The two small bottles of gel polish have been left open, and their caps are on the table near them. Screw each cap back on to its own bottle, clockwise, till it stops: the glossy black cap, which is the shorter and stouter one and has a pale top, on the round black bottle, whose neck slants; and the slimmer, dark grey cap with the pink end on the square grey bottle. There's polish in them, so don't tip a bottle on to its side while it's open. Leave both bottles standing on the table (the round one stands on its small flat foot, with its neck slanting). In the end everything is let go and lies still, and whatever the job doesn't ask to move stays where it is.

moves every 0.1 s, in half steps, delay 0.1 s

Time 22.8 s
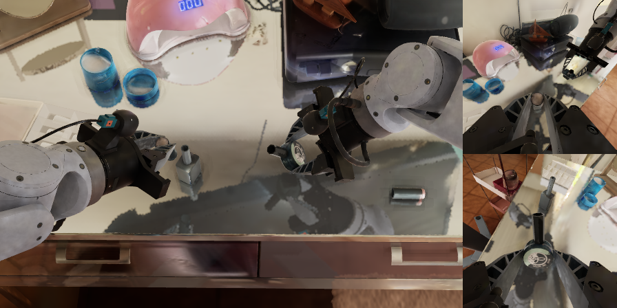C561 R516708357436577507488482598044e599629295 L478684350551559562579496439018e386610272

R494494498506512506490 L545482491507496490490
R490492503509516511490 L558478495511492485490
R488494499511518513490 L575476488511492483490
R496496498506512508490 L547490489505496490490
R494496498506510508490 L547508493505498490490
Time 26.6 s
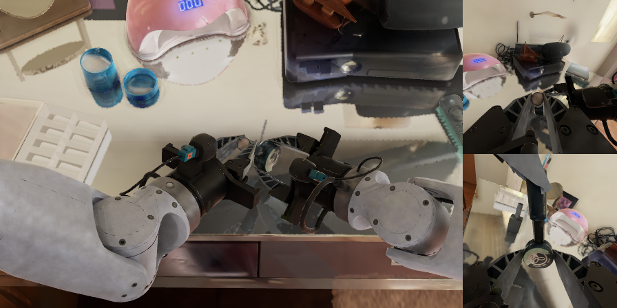C561 R507705358431539561546459579044e608641281 L503687352554539575583488446018e413605304

L510518505e527500518
L508516502e529496516
L510516503
L508516502
L508516502
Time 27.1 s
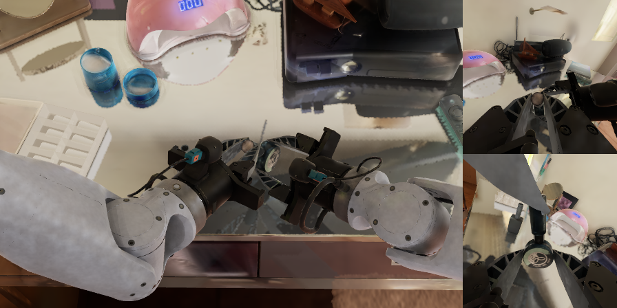C561 R507705358431539561546459579044e608641281 L504691353554539575583488446018e417606307

L506512502
L506510500
L504508500e516496507
R500500500496494496490 L504506498504514504490e512486503
R500500498494486494490 L506506498509530511490
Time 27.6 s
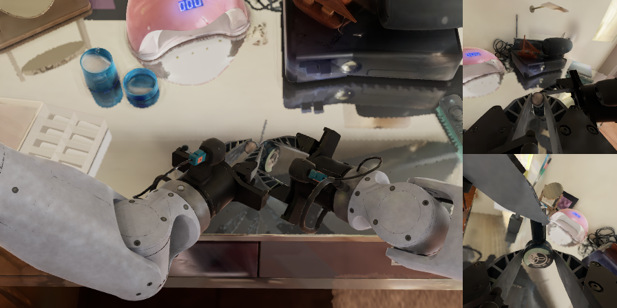C561 R507706357431541559544460580044e608640281 L505694353556539573582489443018e419606309

R500494502496484496490 L504502500513536513490
R496494502496484496490 L502500500515536513490
R496494500494482496490 L500502500515536513490
R494494500494482496490 L500502498513534515490
R494494502494484496490 L500502500513534515490
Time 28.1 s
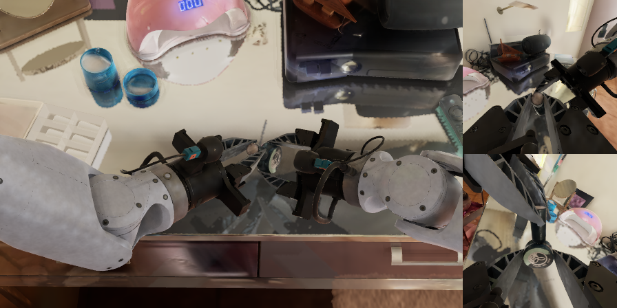C561 R508706357425548546530463588044e607637283 L506694353573538557559505420018e420602308

R494494502494484496490 L500502500515534513490
R496494500496482496490 L500502500515534513490
R496494500496482496490 L500502500513536513490
R494494502494484496490 L500502500513536513490
R494492502494484496490 L500502502515534513490
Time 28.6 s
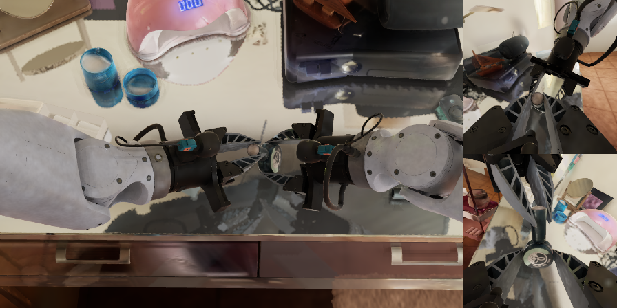C561 R508706357422555532515467593044e605635286 L506694352584541536529521407018e422598308

R494494502496482496490 L500502500515534515490
R494494502496482496490 L500502500513534515490
R494494502494484496490 L498502502513534513490e502504502
R494494502494484496490 L500502502515534513490e500508502
R496494502494484496490 L500502502513532513490
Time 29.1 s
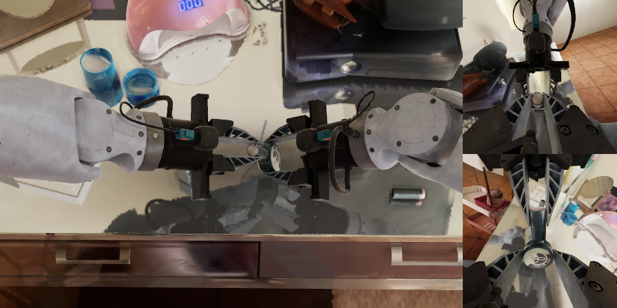C561 R507706356422560516499472596044e602634291 L506694352586548514496535406018e426597309

R496496502494484496490 L500502502513534513490
R496496502494484496490 L500502502513534513490
R498498502494482494490 L500504502513534513490e510510507
R498498502494482494490 L500504500515534513490e506514506
R498498504494484496490 L500502504515534511490
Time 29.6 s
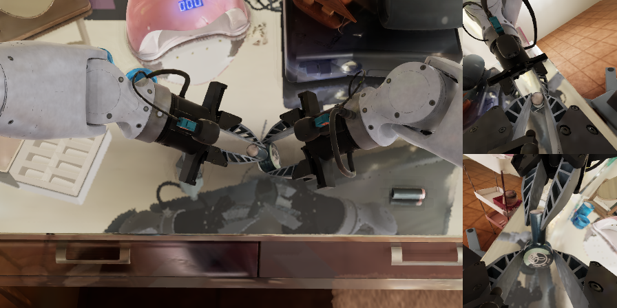C561 R507706356423564501482478596044e596633297 L506695351582558494463543418018e430598311

R498498502494484496490 L500502502513534511490
R498500502494484494490 L500504502513534513490
R498500502494484494490 L500504502513534513490e512514509
R498500502494484494490 L500504502515534513490e508518508
R498498502494486494490 L500502502513532511490
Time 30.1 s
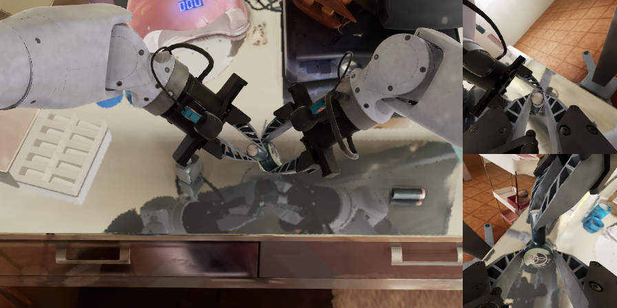C561 R507706355428568486467485593044e589632303 L506695351570568477435547440018e435600313

R496498502494484496490 L500502502513534513490
R498500502494484496490 L500504502515534515490
R498500502492484494490 L500504502515534513490e518516507
R496500500492484494490 L498504500513536513490e514520507
R500500500500500500490 L500500500500500500490
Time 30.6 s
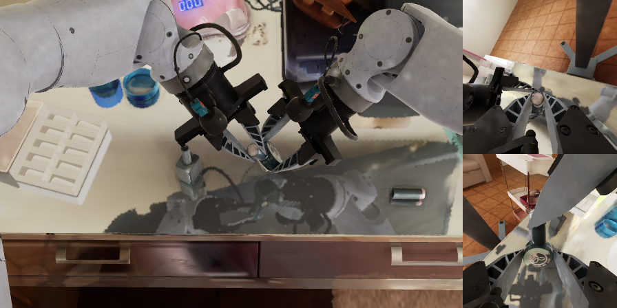C561 R508706355434570472454492588044e581633307 L505695351553578467416544469019e439601314

R500500500500500500490 L500500500500500500490
R502498498
L500502502502506502490
hold
hold
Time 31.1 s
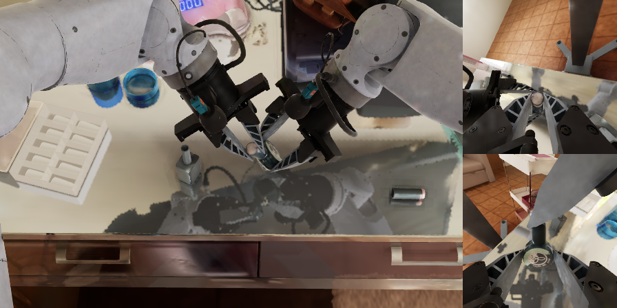C561 R507706355434570472454492588044e580633308 L505695351553578466415544469019e439603315

hold
hold
L500500500500500500518
L500500500500500500518
L500500500500500500514
hold
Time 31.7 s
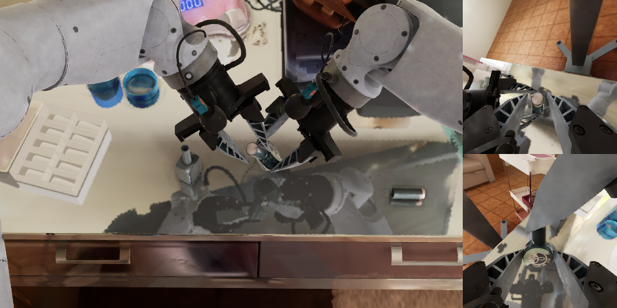C561 R507706355434570472454492588044e580633308 L505695351553578466416544469034e439603315

hold
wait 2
R516512505500504494490 L488484507
R531526510501506488490 L477468513
R554528509501510482490 L477466519502484502500
R566520508501512480490 L483476515502474506500e455482483
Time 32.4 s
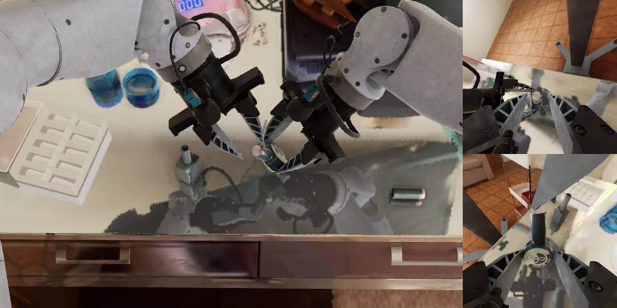C561 R512710356439575474456496590044e581632308 L502691353553579469416543466034e437601314

R556510505501510484490 L488484503500480504500e459492488
R544510505501508488490 L496486500498482500500
R538512502503506490490 L494492500498482502500
R534514502502506492490 L494494500500484502500
R528510502500504494490 L494496500500486500500
